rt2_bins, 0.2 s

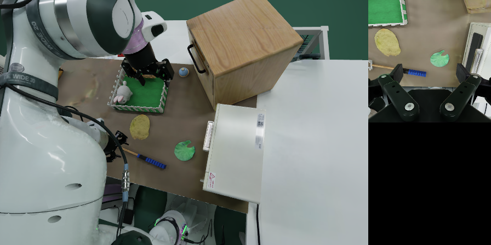R 548 -326 389, -8 0 -100, 2 -100 0, 88. L 320 -127 154, -2 0 -100, 96 -28 -2, 63. Camera 295 -561 810, 29 24 -93, 21 -96 -18

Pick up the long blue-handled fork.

0 128 128 128 128 128 128 0 124 119 116 128 128 132 74
